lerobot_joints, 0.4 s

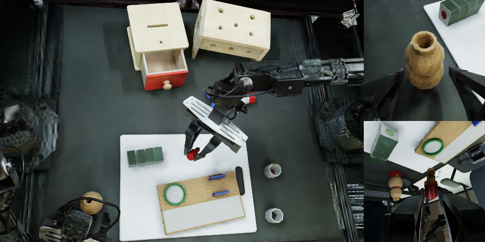R joints -1 19 -7 32 62 123, -96 48 175, -46 29 -84, -68 -72 12, 17. L joints -69 26 22 33 91 -156, -189 277 46, 79 -29 -54, -34 -94 0, 62. Camera -252 200 863, 32 -18 -93, -6 -98 17
{"right_j1.pos": -1.3, "right_j2.pos": 19.0, "right_j3.pos": -7.1, "right_j4.pos": 31.6, "right_j5.pos": 62.1, "right_j6.pos": 123.2, "right_grip.pos": 28, "left_j1.pos": -69.4, "left_j2.pos": 25.7, "left_j3.pos": 22.2, "left_j4.pos": 33.0, "left_j5.pos": 91.0, "left_j6.pos": -156.0, "left_grip.pos": 100}

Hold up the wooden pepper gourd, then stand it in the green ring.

{"right_j1.pos": -2.6, "right_j2.pos": 19.9, "right_j3.pos": -11.2, "right_j4.pos": 44.4, "right_j5.pos": 62.3, "right_j6.pos": 111.9, "right_grip.pos": 4, "left_j1.pos": -69.0, "left_j2.pos": 25.5, "left_j3.pos": 23.0, "left_j4.pos": 33.3, "left_j5.pos": 90.6, "left_j6.pos": -156.2, "left_grip.pos": 99}
